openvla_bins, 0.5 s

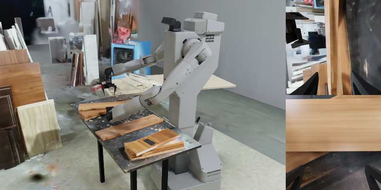R -308 -9 2335, 10 98 -20, -99 7 -15, 89. L -278 132 2134, -17 -17 97, 3 98 17, 46. Camera 912, 0 -94 -34

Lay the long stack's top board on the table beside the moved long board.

128 128 128 128 128 128 253 128 129 129 128 128 128 128
